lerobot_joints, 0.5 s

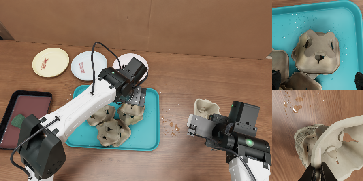R joints -13 66 58 -54 -9 -90, 279 -287 203, 50 4 -87, 86 -19 48, 8. L joints -35 118 104 -59 -4 -28, 391 -7 148, 28 -12 -95, -12 -99 9, 86. Camera 51 -42 847, 47 2 -88, 7 -100 2
{"right_j1.pos": -13.0, "right_j2.pos": 66.3, "right_j3.pos": 58.4, "right_j4.pos": -53.6, "right_j5.pos": -9.0, "right_j6.pos": -90.1, "right_grip.pos": 8, "left_j1.pos": -34.6, "left_j2.pos": 117.7, "left_j3.pos": 104.2, "left_j4.pos": -59.1, "left_j5.pos": -4.0, "left_j6.pos": -28.3, "left_grip.pos": 91}

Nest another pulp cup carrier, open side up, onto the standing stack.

{"right_j1.pos": -13.4, "right_j2.pos": 72.5, "right_j3.pos": 61.1, "right_j4.pos": -52.9, "right_j5.pos": 0.9, "right_j6.pos": -99.1, "right_grip.pos": 0, "left_j1.pos": -35.9, "left_j2.pos": 123.9, "left_j3.pos": 109.6, "left_j4.pos": -62.1, "left_j5.pos": -7.2, "left_j6.pos": -24.0, "left_grip.pos": 92}
